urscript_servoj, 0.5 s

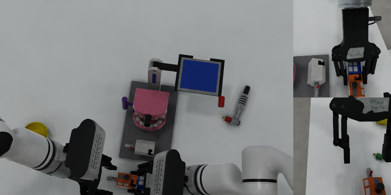R joints 55 94 -178 -83 50 5 7, 239 42 33, 7 65 -75, 99 -11 0, 28. L joints -42 -71 152 98 -94 -42 54, 234 98 91, -6 -48 -88, -100 10 1, 43. Camera 91 13 1029, 33 1 -94, 3 -100 0
servoj([0.9614, 1.6377, -3.0981, -1.4526, 0.8798, 0.0876, 0.1199]) # right
rq_move(140) # right
servoj([-0.7378, -1.2360, 2.6461, 1.7079, -1.6428, -0.7287, 0.9399]) # left
rq_move(79) # left

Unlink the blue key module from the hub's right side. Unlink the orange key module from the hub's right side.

servoj([0.9283, 1.6865, -3.0982, -1.3745, 1.1308, 0.0678, -0.1630]) # right
rq_move(255) # right
servoj([-0.7378, -1.2357, 2.6453, 1.7079, -1.6403, -0.7292, 0.9390]) # left
rq_move(80) # left
